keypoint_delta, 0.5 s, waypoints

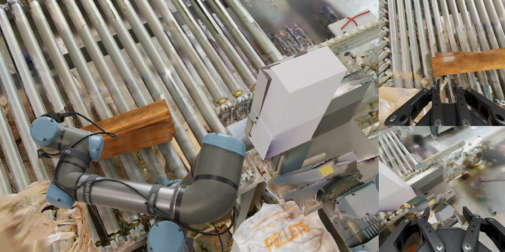R 651 1225 663, 9 87 48, 99 -1 -16, 87. L -417 1373 675, -8 96 27, 96 0 29, 32. Camera 1640, 0 87 49, 100 0 0

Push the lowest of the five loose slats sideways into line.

L497534504502502494502502494
